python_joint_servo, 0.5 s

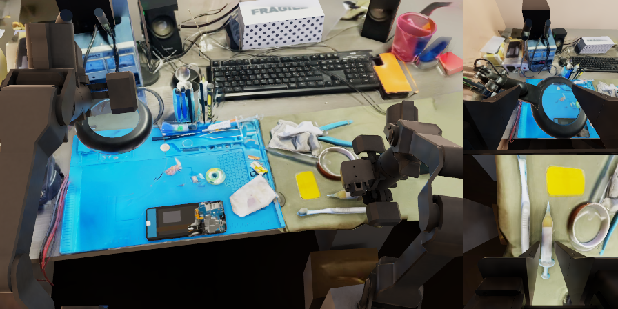R joints -17 86 44 -40 -12 -104, 258 -294 23, 21 16 -97, 98 -7 20, 24. L joints -8 71 81 -52 -5 -6, 343 221 302, 75 -1 -66, 1 -100 2, 86. Camera -223 53 859, 59 -8 -80, -14 -99 0
right.servo_j([-0.305, 1.498, 0.771, -0.694, -0.215, -1.810])
right.gripper.move(0.024)
left.servo_j([-0.133, 1.238, 1.417, -0.900, -0.090, -0.104])
left.gripper.move(0.086)

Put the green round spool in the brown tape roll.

right.servo_j([-0.316, 1.434, 0.842, -0.830, -0.216, -1.822])
right.gripper.move(0.025)
